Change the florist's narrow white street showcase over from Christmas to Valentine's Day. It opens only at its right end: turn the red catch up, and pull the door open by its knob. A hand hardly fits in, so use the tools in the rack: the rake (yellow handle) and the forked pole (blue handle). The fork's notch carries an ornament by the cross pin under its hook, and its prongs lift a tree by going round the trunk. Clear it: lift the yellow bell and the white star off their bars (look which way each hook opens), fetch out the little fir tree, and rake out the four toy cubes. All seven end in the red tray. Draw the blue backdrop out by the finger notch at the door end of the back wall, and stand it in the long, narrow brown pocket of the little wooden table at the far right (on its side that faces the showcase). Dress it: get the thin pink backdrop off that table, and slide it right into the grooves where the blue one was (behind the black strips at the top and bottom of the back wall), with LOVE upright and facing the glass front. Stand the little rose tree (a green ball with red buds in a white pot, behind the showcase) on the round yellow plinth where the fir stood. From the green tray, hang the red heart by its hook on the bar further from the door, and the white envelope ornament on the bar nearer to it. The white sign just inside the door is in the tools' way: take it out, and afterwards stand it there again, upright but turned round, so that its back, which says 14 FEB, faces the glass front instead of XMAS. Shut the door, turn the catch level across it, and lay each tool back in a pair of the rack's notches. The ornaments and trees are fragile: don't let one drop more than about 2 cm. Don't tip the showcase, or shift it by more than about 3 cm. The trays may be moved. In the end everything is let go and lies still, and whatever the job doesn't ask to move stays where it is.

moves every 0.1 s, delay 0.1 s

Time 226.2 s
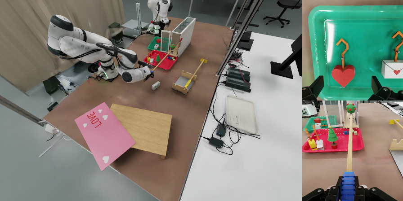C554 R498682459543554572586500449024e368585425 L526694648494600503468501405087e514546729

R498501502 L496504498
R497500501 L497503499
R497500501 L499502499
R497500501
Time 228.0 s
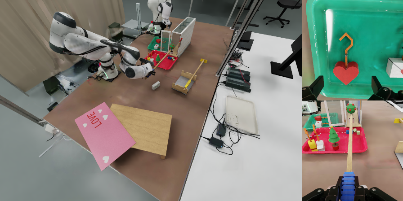C554 R502683469541557571587499451024e375582425 L526699653478597506473500404087e518545724

R529499543502502498490 L498503503502503505500
R531498544503502498490 L497500500502503504500
R533497547503502498490 L494510502501503503495
R536497550503502499490 L492521503501503503495
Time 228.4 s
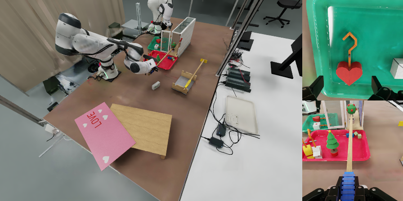C554 R508684480541558571587498451024e383583423 L526700653476597507473500404087e519545721

R538498553503502499490 L492529504501503502500
R539500554503502500490 L494534504
R539501554503503500490 L497534504
R540502553504503500490 L498532503
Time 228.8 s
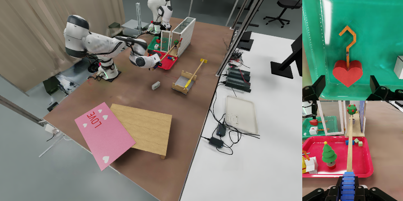C554 R517683499541558571587498451024e398585421 L522707654473596508472500404082e520546711

R541501552504502500490 L499530502
R542501552504502499490 L499529501
R543502552504502499490 L500521500
R543502553503503500490 L501514500
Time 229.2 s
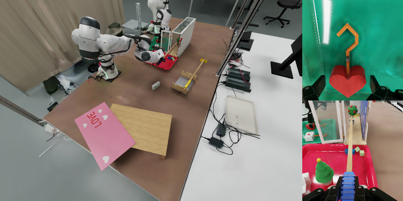C554 R527683515541557571587497452024e414588423 L520715655472596508472500404082e520548701

R543503553503503500490 L502508499
R544503553503503500490 L503504498
R542504550503502500490 L502502499
R541505548503503501490 L502501499
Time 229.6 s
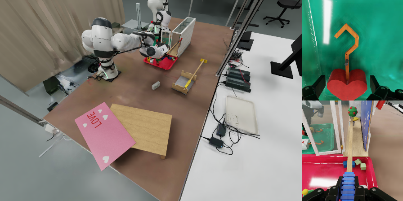C554 R535683529541557571587497451024e429591428 L520716655473596509472501404082e519549697

R538506542503503501490 L502501500499501499460
R535507538502503501490 L501501501500501499460
R532508532502503501490 L501501501500500500460
R530509529502503501490 L501501502500500500460
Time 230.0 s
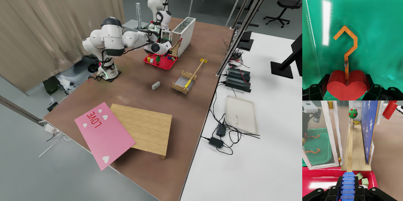C554 R544683545541556572588498452024e442593437 L521716655474596508471500404066e519549697

R527509526502503501490 L501501502500500500460
R526510524502503501490 L501501502500500500460
R522511519502503501490 L501489502500500500460
R519512515501503501490 L501478502
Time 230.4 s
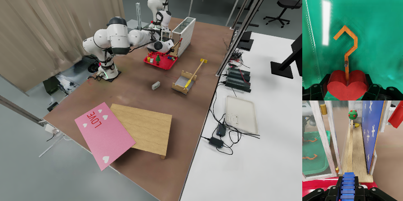C554 R549684553541556572588498452024e449595443 L521716655474596508471500404066e519548699

R516512510501503501490 L501457497
R514511506501503501490 L501438493
R511510503501503501490 L501427491
R509510500501503501490 L502424490499497501490
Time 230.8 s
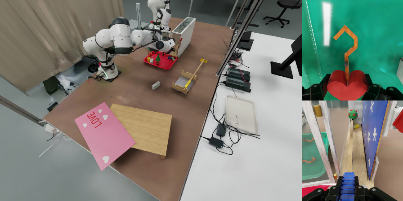C554 R551684556541556572588498452024e452596445 L521708652474596510468501405066e519547707

R508509500501503501490 L503434493499497500490
R508509500501503501490 L503446497
R508509500501503501490 L504461502502498498490
R508509500501503500490 L505472504503498498490
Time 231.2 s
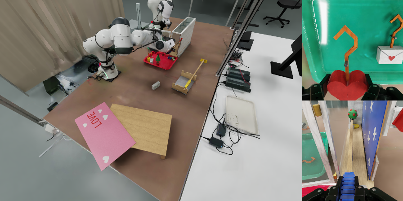C554 R551685556541556572588499452024e452597445 L520691647472596507469497405066e518545726

R508508500501503500490 L506479505503498498490
R508505501 L507484506503498497490
R507501503 L507488507503498497490
R508498503 L507490508503498497490
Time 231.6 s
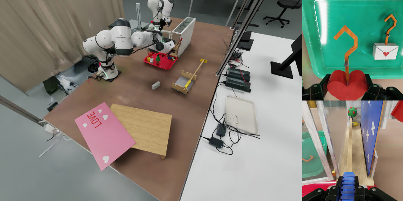C554 R552687555541556572587500450024e452598445 L520686645472596506469497405066e517546731

R507497504 L507491508503498498490
R507496504 L508492508503499498490
R507496504 L508493508503499498490
R507496504 L508493508503499497490
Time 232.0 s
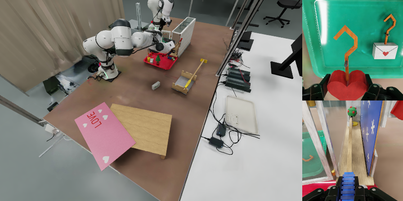C554 R552688555541556572587500450024e453599445 L520686646472596506470497405066e516546732

R507496504 L506493506502498498490
R507496504 L504495504
R507496504 L501497503
R507496504
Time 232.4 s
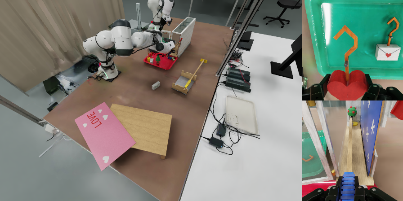C554 R552688555541556572587500450024e453599445 L522684647473596508471500404066e516546734

R507496504 L499502501
R507496504 L499503501
R507496504 L500503501
R507496504 L500503501
R507496504 L500502501
R507496504
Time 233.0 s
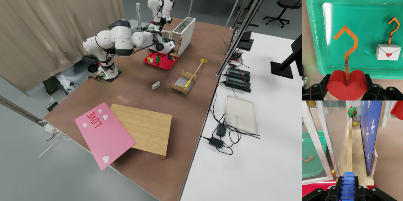C554 R552688555541556572587500450024e453599445 L521684648473596508471500404066e516546735

R507496504
R507496504
R507496504
R502493500
R497491497500500497490
R494489494499500496490
R491488491499499496490
R488485491500498498490
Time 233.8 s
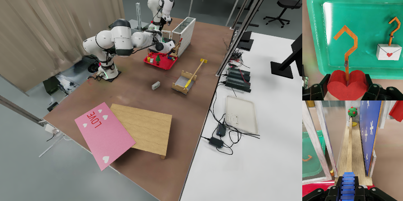C554 R552687554542556571587498450024e452599445 L521684648473596508471500404066e516546735

R486481489502497500490
R486478490502498501490
R485476491502498502490
R484477493501498502490
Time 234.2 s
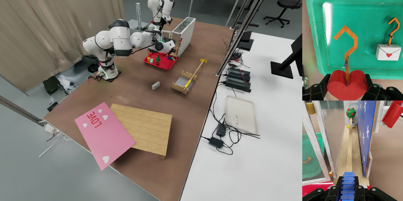C554 R553683552544554572586499449024e450598443 L522684648474596508471500404066e516546735

R483478494500497501490
R485484496500498501490
R488488497499499500490
R488492498
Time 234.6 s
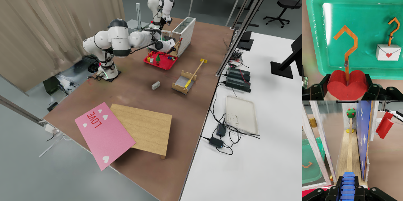C554 R553679552545552573585500448024e449597441 L522684648474596508471500404066e516546735

R488494497
R488494497
R489494497
R489494497
R489494497
R490494496
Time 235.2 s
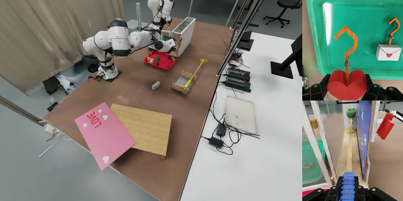C554 R552679552544552573585500448024e448596441 L522684648474596508471500404066e516546734

R492495495
R494497496
R497499498
hold
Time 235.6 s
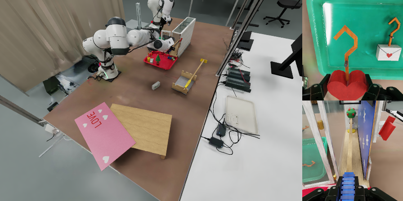C554 R550678550544553572586499448024e447594440 L522684648474596508471500404066e516546734

hold
R502500502
R502500502
R502500502
R502500502
R502500502
R502500502
R502500501
R502500501
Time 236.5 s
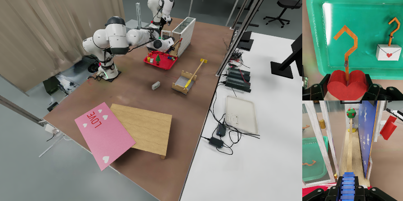C554 R550678550544554572586499449024e446594441 L522684648474596508471500404066e516546734

R502500501
R502500501
R502501501
R501501501
R501501502
R501501502
hold
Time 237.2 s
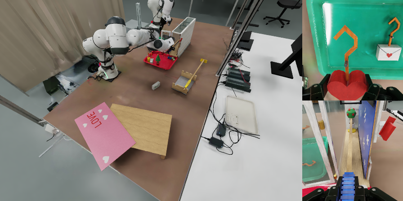C554 R550677551544553572586499449024e446594441 L522684648474596508471500404066e516546734

hold
hold
hold
hold
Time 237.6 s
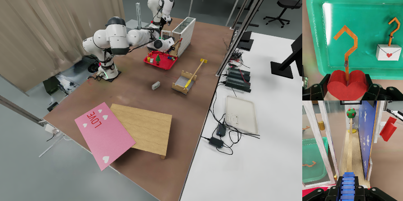C554 R550677551544553573586499449024e447594441 L522684648474596508471500404066e516546734

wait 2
R503502503
R506503506
R508504510
R510505513
R510506513
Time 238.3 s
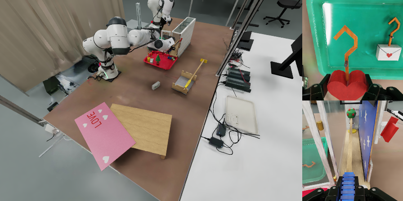C554 R551678553543553573586499449024e448595442 L522684648474596508471500404066e516546734

R511507511
R510509508500500499490
R509510506499500498490
R508509505500501499490
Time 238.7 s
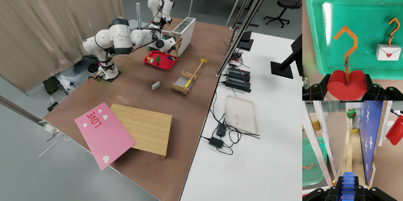C554 R553680557543553573587499450024e452597445 L522684648474596508471500404066e516546734

R506508504500502500490
R505505502
R504502501
R503501499
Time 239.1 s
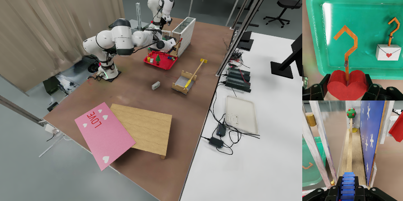C554 R554683558542553573587499450024e453599446 L522684648474596508471500404066e516546734

R503500498
R502500498
R502500498
hold
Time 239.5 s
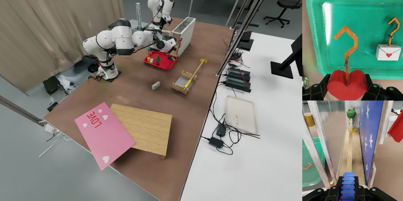C554 R555682558543553573586499450024e453599446 L522684648474596508471500404066e516546734

hold
hold
hold
hold
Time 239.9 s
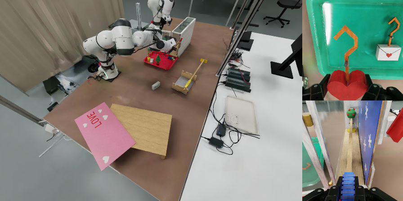C554 R555682558544553572586498449024e454599446 L522684648474596508471500404066e516546734

hold
R499504500500499499490
R499508500499498498490
R500512501
R500514501499498497490
R501514502500498497490
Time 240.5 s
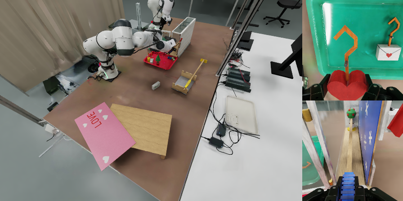C554 R555685558543554572586499449024e454600446 L522684648474596508471500404066e516546734

R502513502500498497490
R503512502500498497490
R503512501500498497490
R503511501500499498490
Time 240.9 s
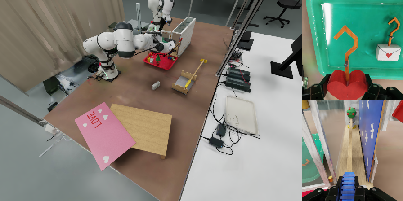C554 R554689558543553573586500449024e455603446 L522684648474596508471500404066e516546734

R503510501500500499490
R503507501
R503504501
R503502500
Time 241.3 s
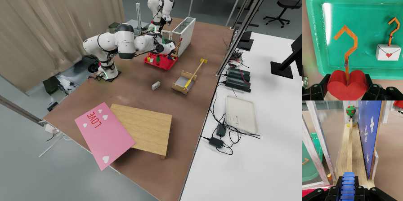C554 R555691558544553572585501448024e456605446 L522684648474596508471500404066e516546734

R502501500
hold
hold
hold
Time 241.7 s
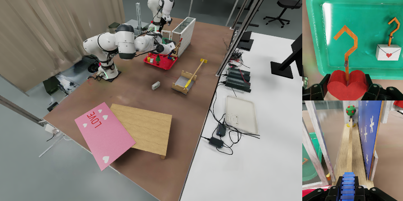C554 R555691558544553572586499448024e456606446 L522684648474596508471500404066e516546734

hold
hold
hold
hold
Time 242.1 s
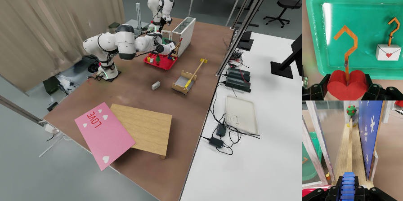C554 R555691558544553572586499449024e456606446 L522684648474596508471500404066e516546734

hold
R496497497
R492495493500499500490
R491495491499498499490
R489495489
R491498491500499501490
R494499495501500502490
R495499498
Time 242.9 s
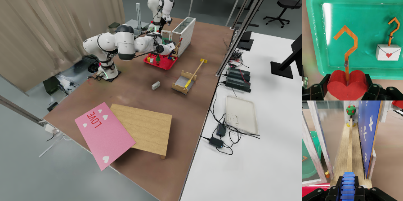C554 R555692556545553572586497449024e456606445 L522684648474596508471500404066e516546734

R495499499
R495499499
R495499499
R495499499
R495499499
R495499499
R495499499
R496498499
R498497499
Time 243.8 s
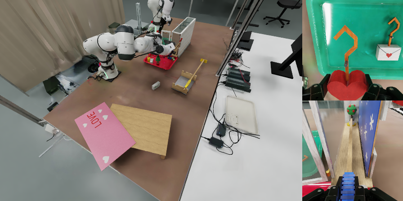C554 R554692556544553573586498449024e455606444 L522684648474596508471500404066e516546734

R499497500
R500496501
R500497501
R500498501
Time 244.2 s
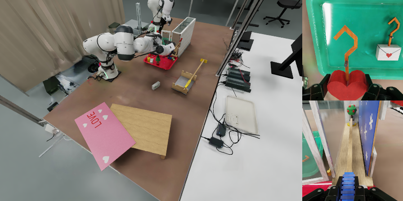C554 R554692556543553573586499449024e455606444 L522684648474596508471500404066e516546734

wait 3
R497499497
R494498494500499500490
R493498492500498499490
R494499490500497499490
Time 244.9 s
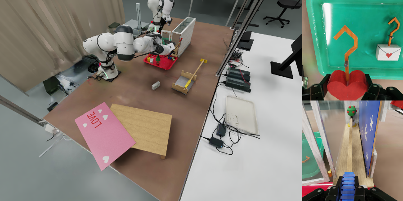C554 R553691556543553573586500449024e454606443 L522684648474596508471500404066e516546734

R495500490499497498490
R496500491499497497490
R499501496498499498490
R502502499498501498490
